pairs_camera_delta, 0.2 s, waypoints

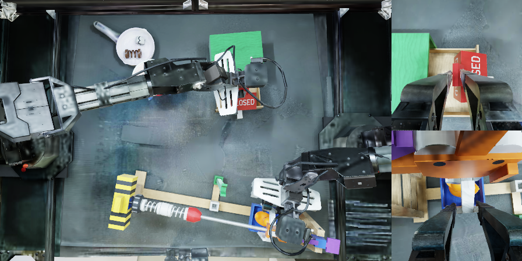R 190 199 700, -13 62 77, -97 -23 1, 24. L 125 -110 748, 60 1 80, 8 99 -7, 8. Camera 846, -2 -7 -100

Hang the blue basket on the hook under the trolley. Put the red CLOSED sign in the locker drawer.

R: position x=+5 y=+0 z=+6 rotation rx=+0.0 ry=+1.0 rz=-0.6 grip=-24 | L: position x=+0 y=+0 z=-3 rotation rx=-0.1 ry=+0.2 rz=-0.1 grip=-8
